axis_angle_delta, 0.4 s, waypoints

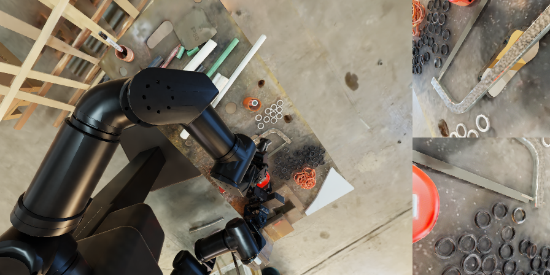R 453 -99 17, 46 32 -83, 56 -83 -2, 82. L 486 55 133, 54 -25 -80, 42 91 0, 100. Camera 357 362 768, -9 -25 -96, 94 -35 0

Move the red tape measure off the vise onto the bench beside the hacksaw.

right position: 0.2 -0.3 0.0; rotation: -0.74 -0.61 0.30 0.5; gripper: 9.8
left position: -0.1 0.0 0.0; rotation: 0.57 0.72 0.41 0.5; gripper: 10.0
